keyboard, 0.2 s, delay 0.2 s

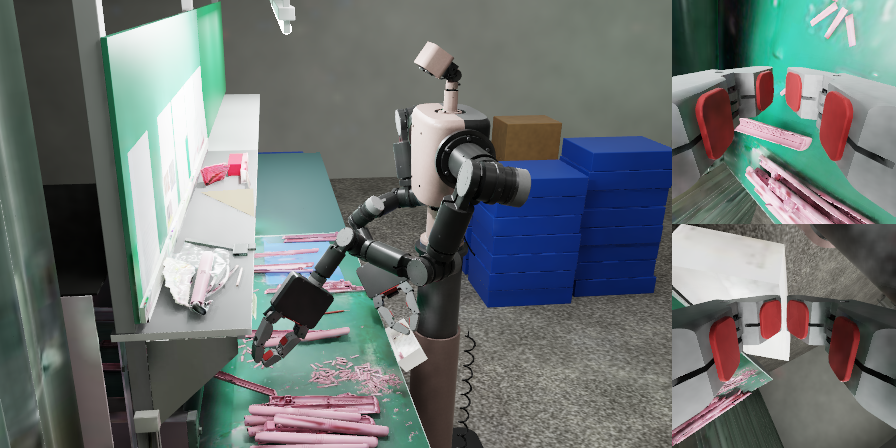R 234 1012 1782, 40 65 -65, 87 -48 6, 9. L -211 968 1549, -58 78 -24, 73 62 28, 21. Camera 1027, 0 34 94, 100 0 0

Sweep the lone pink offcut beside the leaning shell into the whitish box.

R> x1 L> a9 f3 s7 e1 z7
